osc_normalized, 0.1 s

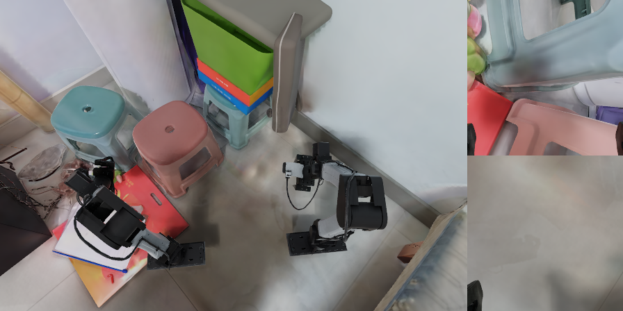R 279 -243 114, 34 28 -90, 94 -17 30, 98. L 338 516 193, 82 11 -57, 57 -27 77, 98. Camera -105 41 1089, 45 -3 -89, -9 -100 -2

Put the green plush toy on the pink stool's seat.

[-0.017, -0.094, 0.004, 0.049, 0.023, -0.102, -0.99, -0.007, 0.062, -0.029, 0.057, 0.098, -0.007, -0.99]
